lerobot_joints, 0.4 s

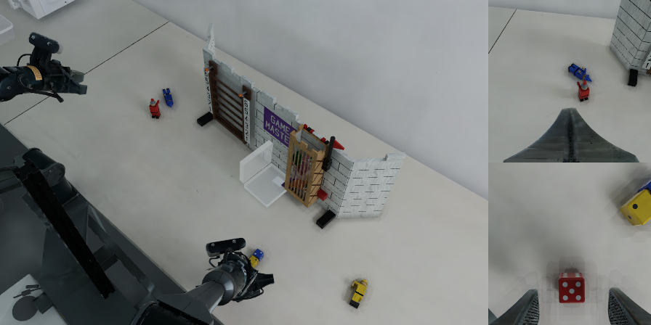R joints 21 71 -15 16 30 -47, 144 -218 36, 15 20 -97, 81 -59 0, 53. L joints 10 31 -42 5 52 -6, 185 352 289, 78 23 -58, 28 -96 0, 0. Camera -108 -512 1010, 43 43 -79, 70 -71 -1
{"right_j1.pos": 20.7, "right_j2.pos": 70.7, "right_j3.pos": -14.6, "right_j4.pos": 15.9, "right_j5.pos": 29.6, "right_j6.pos": -47.2, "right_grip.pos": 53, "left_j1.pos": 9.6, "left_j2.pos": 31.3, "left_j3.pos": -42.0, "left_j4.pos": 5.0, "left_j5.pos": 52.3, "left_j6.pos": -5.8, "left_grip.pos": 0}

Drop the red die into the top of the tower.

{"right_j1.pos": 22.2, "right_j2.pos": 79.5, "right_j3.pos": -12.6, "right_j4.pos": 24.2, "right_j5.pos": 19.6, "right_j6.pos": -54.4, "right_grip.pos": 54, "left_j1.pos": 9.6, "left_j2.pos": 31.3, "left_j3.pos": -42.0, "left_j4.pos": 5.0, "left_j5.pos": 52.3, "left_j6.pos": -5.8, "left_grip.pos": 0}
